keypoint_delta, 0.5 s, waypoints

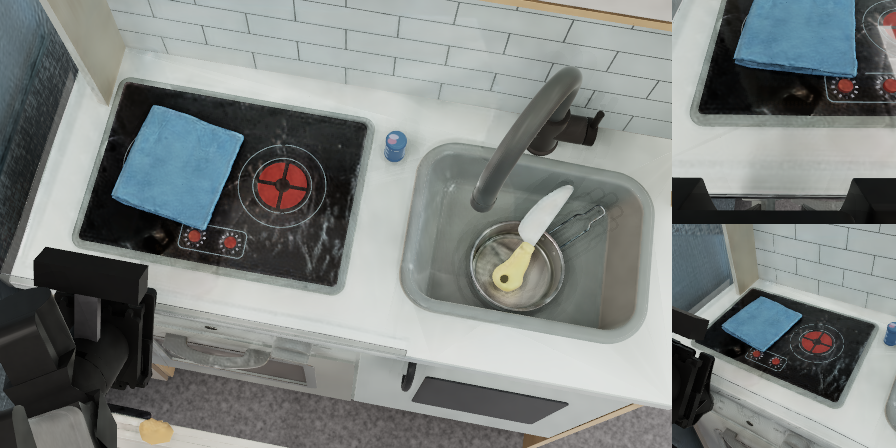R -211 880 188, 12 70 71, 98 1 -18, 35. Camera 905, 0 95 33, 100 0 0

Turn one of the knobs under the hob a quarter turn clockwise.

R517506495508502498499500500
